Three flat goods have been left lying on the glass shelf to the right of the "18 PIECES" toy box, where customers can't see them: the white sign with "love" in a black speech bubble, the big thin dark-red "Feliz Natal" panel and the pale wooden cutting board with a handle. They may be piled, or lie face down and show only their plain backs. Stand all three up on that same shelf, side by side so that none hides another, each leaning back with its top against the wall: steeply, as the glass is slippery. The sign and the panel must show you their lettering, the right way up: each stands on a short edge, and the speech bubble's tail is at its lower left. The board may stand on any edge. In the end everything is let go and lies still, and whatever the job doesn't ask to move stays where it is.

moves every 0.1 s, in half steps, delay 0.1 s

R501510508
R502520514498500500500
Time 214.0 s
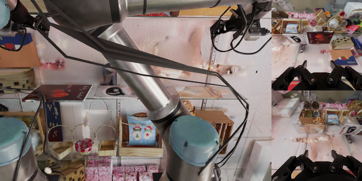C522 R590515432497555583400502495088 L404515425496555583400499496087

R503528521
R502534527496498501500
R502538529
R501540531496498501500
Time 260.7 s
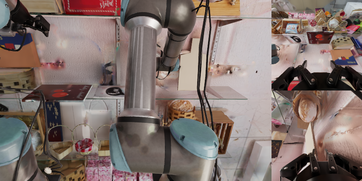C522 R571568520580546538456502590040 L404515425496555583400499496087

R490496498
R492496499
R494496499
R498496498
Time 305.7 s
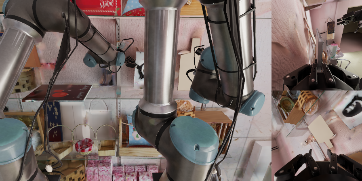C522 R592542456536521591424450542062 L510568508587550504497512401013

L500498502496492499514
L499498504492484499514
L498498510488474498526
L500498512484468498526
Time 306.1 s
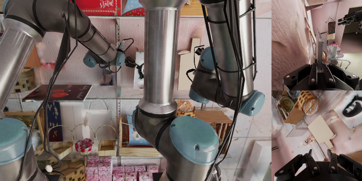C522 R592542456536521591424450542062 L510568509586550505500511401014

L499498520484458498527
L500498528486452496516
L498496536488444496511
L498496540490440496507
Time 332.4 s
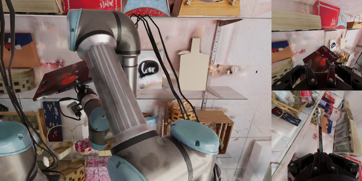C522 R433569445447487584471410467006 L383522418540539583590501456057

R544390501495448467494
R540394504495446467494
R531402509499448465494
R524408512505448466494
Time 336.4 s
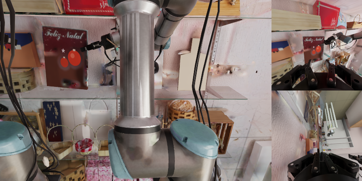C522 R428538484405530501498495400006 L383522418540539583590501456057

R492518535513490496494
R492518535511490496494
R492518535509492497494
R492520537509492497494
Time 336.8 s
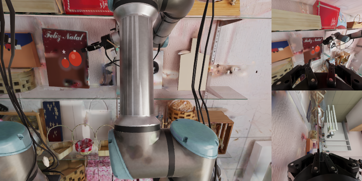C522 R427540489405532498503501400006 L383522418540539583590501456057

R492520537509492497494
R492520535509492497494
R493518533507494497494
R495518532507494497494
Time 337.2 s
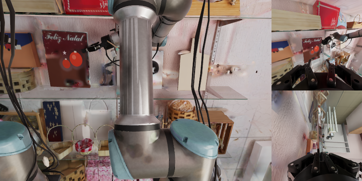C522 R426541494406533496506505400006 L383522418540539583590501456057

R496514526504496499494
R496514524
R497514522
R497514520
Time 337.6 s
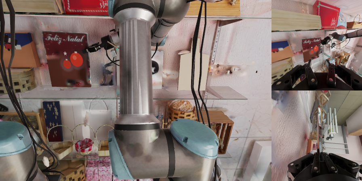C522 R426543497406534495508508401006 L383522418540539583590501456057

R497512518
R497512518
R498512516
R498512516
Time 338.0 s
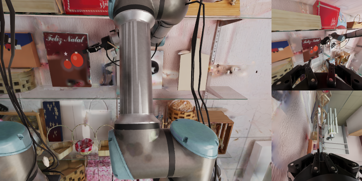C522 R426543499406534495508508401006 L383522418540539583590501456057

R498510514
R498510512
R498510512
R498510510
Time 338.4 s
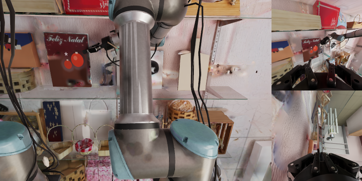C522 R425544501406534495508508401006 L383522418540539583590501456057

R498510510
R498510510
R499510508
R499508508
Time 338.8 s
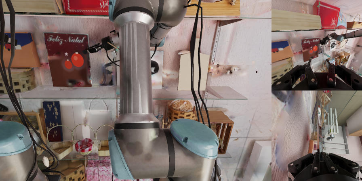C522 R425544502406534495508508401006 L383522418540539583590501456057

R501508508
R501508508
R500510510
R500510510500498500494
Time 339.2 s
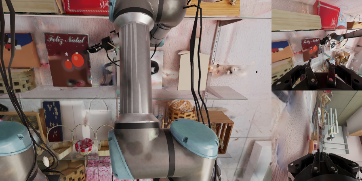C522 R425544503406534495508508401006 L383522418540539583590501456057

R498510510
R499508508
R499508506
R499508504
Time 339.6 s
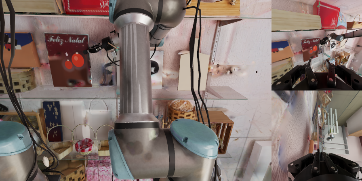C522 R425545504406534495509509401006 L383522418540539583590501456057

R500508502
R500506502
R500506500
R500504500
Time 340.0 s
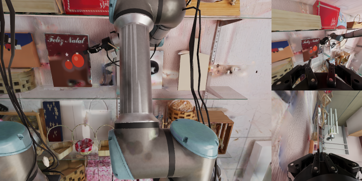C522 R425545504406534495509509401006 L383522418540539583590501456057

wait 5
R500502500
R500504500
R500506500
R500506500
R500508500
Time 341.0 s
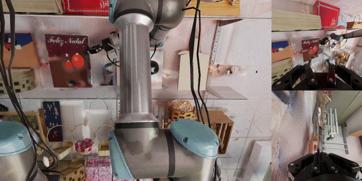C522 R425546504406534494509508401007 L383522418540539583590501456057

R502508502500502498494
R502508502
R502510502
R500510500
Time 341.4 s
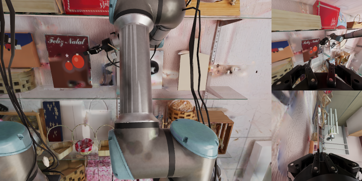C522 R425547504406534495508508401007 L383522418540539583590501456057

R500510500
R500510500
R500510500
R500510500
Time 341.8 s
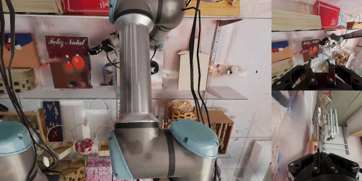C522 R425548504406535495508508401007 L383522418540539583590501456057

R500508500
R500508500
R500500500
hold
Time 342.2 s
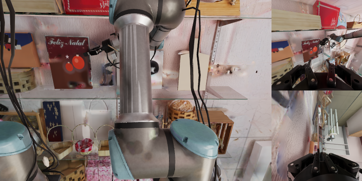C522 R425548504406535495508509401006 L383522418540539583590501456057

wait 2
R499500504500504500516
R499500506500510500516
R500500512500516500524
R500500514500522500524
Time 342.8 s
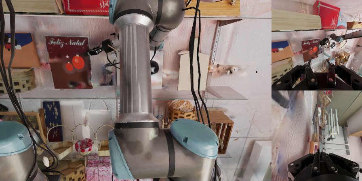C522 R425548504406534497506508401010 L383522418540539583590501456057

R498500524496532501520
R499500532494540501511
R498500540489548502508
R499502546487554504506
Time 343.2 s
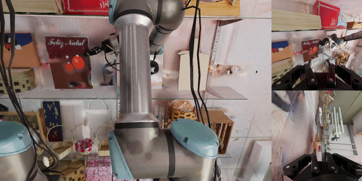C522 R425548507406534508494507400032 L383522418540539583590501456057

R500500538489546504500
R502500541489548504500
R504498541489548504500
R503500533491538503500
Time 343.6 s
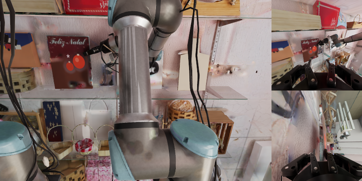C522 R425548512409534525474502403036 L383522418540539583590501456057

R512500524493528503500
R520500517496520501500
R525500510496512501500
R525500508498508500500
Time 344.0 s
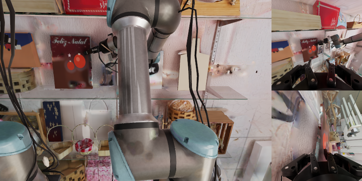C522 R426548515413534536462499408036 L383522418540539583590501456057

R526496504
R526494502
R526494502
R524494502
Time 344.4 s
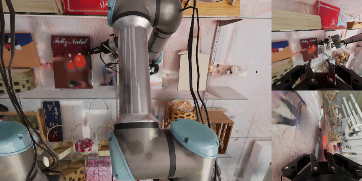C522 R429549516414535538459498409036 L383522418540539583590501456057

R522496499
R520496499
R518496501
R516494501
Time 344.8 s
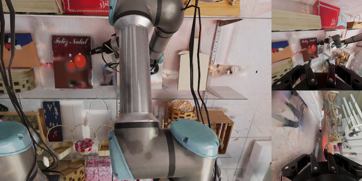C522 R432549516414535538459498409036 L383522418540539583590501456057

R516494501
R514494500
R514494500
R512496500
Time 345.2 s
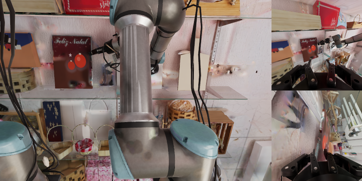C522 R434549516414535538459498409036 L383522418540539583590501456057

R510496500
R510496500
R510494500
R510494500
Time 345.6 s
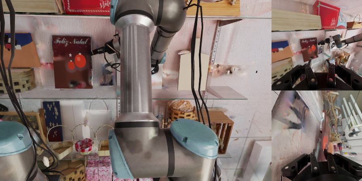C522 R435549516414535538459498409036 L383522418540539583590501456057

R510494500
R510494500
R510496500
R510496500
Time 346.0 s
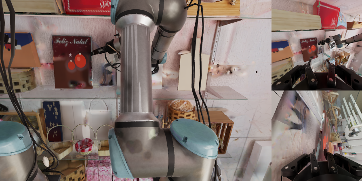C522 R436549516414535538459498409036 L383522418540539583590501456057

R510496500
R510496502
R508494501
R504494501
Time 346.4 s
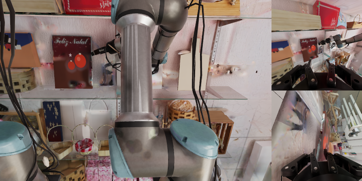C522 R437549516414535538459498409036 L383522418540539583590501456057

R502494500
R502494500
R502496500
R502496500
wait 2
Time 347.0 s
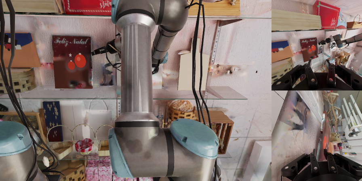C522 R437548516414535538459498409036 L383522418540539583590501456057

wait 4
R502500488
R506500477
R510500465
R510498459
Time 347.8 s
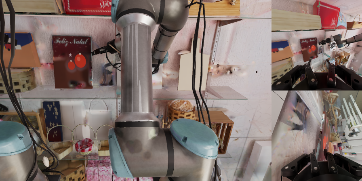C522 R438548515414535538459498409036 L383522418540539583590501456057

R511498455
R511498453
R514498452
R511500455
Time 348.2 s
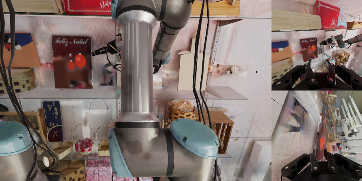C522 R439548510414535538459498409036 L383522418540539583590501456057

R509498455500504500511
R507498455500506500511
R505498454500508500511
R506498452498510500511
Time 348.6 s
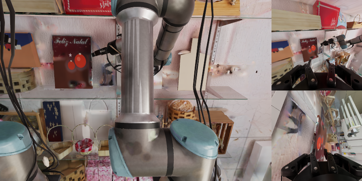C522 R440548504415535539458498409040 L383522418540539583590501456057

R504498452498510500500
R504498450498510498500
R504498450498510498500
R503498456498508498500
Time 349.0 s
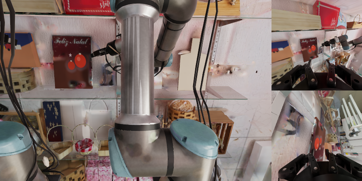C522 R441548499417535542454498411047 L383522418540539583590501456057

R501498456498510498514
R499498455498510498514
R497496455498512498514
R497496453498514498514
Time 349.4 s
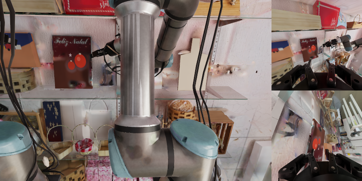C522 R442548493419537546450498413052 L383522418540539583590501456057

R496496451498514498500
R496496451498514498500
R496496451498514498500
R497498455498514498500
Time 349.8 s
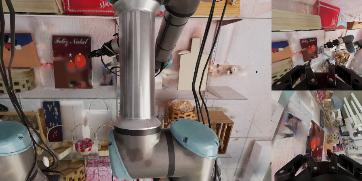C522 R441547488422538550445498416061 L383522418540539583590501456057

R497498455498514498513
R497498455498514498513
R497496453498514498513
R498496451498516498513
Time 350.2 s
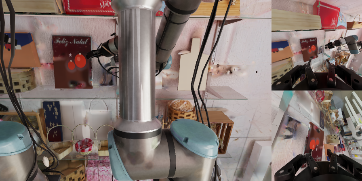C522 R441547482426539554440498420066 L383522418540539583590501456057

R498496451498516498500
R498496451498516498500
R498498451498514498500
R497498455498514498500
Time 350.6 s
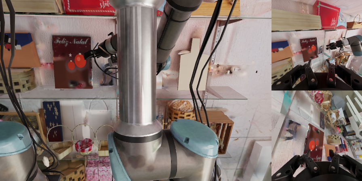C522 R441547476430540559435498424074 L383522418540539583590501456057

R497498457498512498514
R496498461498512498514
R498498463498510498514
R497498467498510500514
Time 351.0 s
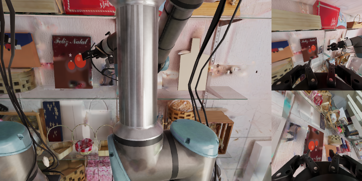C522 R441547471434542562431498428079 L383522418540539583590501456057

R497498469498510500500
R498498471498508500500
R498498475500508500500
R498498477500506498500
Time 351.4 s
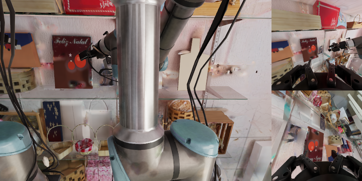C522 R441546467436542564428498430088 L383522418540539583590501456057

R497498479500506498500
R497498481
R499498484498506500500
R498498486
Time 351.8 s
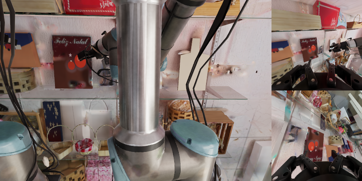C522 R441546465438543566426499432088 L383522418540539583590501456057

R498500486
R498500488
R498500488500504500500
R498500489
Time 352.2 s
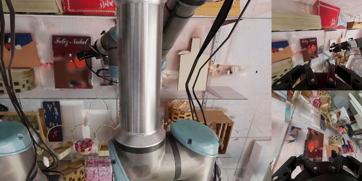C522 R441546463440543567425498434088 L383522418540539583590501456057

R498500489
R498500489
R499500492500502500500
R499500492
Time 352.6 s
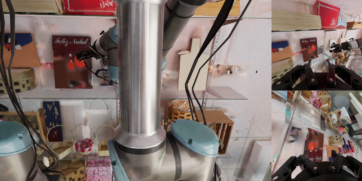C522 R440546462441543568424498435088 L383522418540539583590501456057

R499498492500502500500
R497498491
R497498491498504500500
R497500491
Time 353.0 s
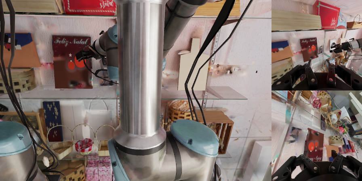C522 R440546461441543568424498435088 L383522418540539583590501456057

R497500491
R499500494
R499500496
hold
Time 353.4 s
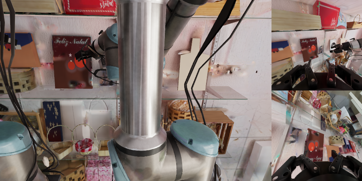C522 R440546460442544569423498436088 L383522418540539583590501456057

hold
hold
L500500500500500500530
L500500500500500500530
L500500500500500500530
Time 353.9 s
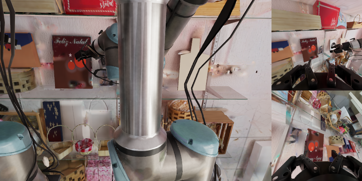C522 R440546460442544569423498436088 L383522418540539583590501456057

L500500500500500500530
L500500500500500500519
hold
hold
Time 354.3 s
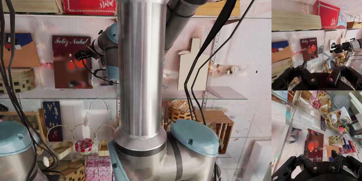C522 R440546460442544569423498436088 L383522418540539583590501456087

hold
hold
hold
hold
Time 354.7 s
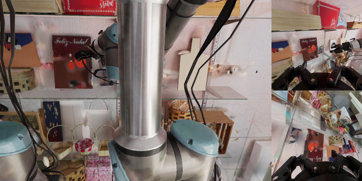C522 R440546460442544569423498436088 L383522418540539583590501456087

hold
hold
hold
hold
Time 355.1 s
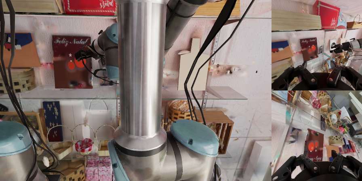C522 R440546460442544569423498436088 L383522418540539583590501456087

hold
hold
hold
hold
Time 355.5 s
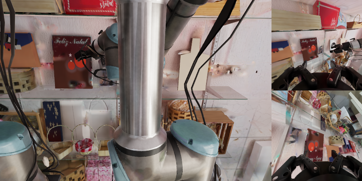C522 R440546460442544569423498436088 L383522418540539583590501456087

done
